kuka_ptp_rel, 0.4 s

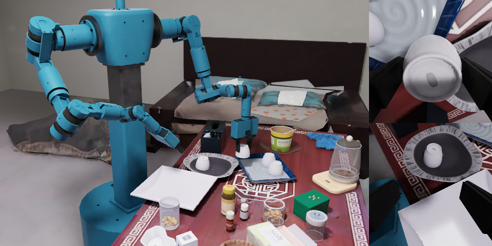R joints 149 -83 -24 98 29 -32 -146, 299 68 163, 5 67 -74, 100 -7 0, 72. L joints -104 -82 118 -96 -14 103 -18, 454 383 117, 1 -2 -100, -21 -98 1, 63. Torso joints 188. Base. Camera 1495 -1003 875, -68 64 -34, 69 73 0

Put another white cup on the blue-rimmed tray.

L: PTP_REL {A1 -2.47, A2 3.76, A3 -4.34, A4 10.25, A5 -2.75, A6 -7.34, A7 3.78}
L: GRIP(55.7)
